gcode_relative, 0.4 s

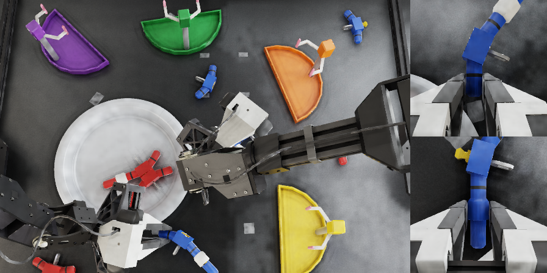R 48 -52 18, 39 -32 -86, -64 -77 0, 19. L -115 69 55, 0 -74 -67, -97 16 -17, 14. Camera -160 2 802, 28 0 -96, 0 -100 0

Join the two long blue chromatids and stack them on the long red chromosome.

T1 G91 G1 X-5.2 Y1.3 Z23.4 A1.4 B-1.2 C1.7 S0.0
T2 G91 G1 X18.0 Y17.0 Z5.7 A-4.5 B2.9 C-5.9 S0.0
